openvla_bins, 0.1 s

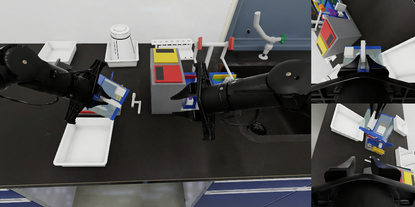R 52 5 429, -72 14 67, -9 -99 11, 30. L -137 -13 487, 42 22 88, -48 88 0, 10. Camera 604, 3 -66 -75

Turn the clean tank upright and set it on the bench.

126 126 131 124 129 130 85 144 132 125 112 138 108 0
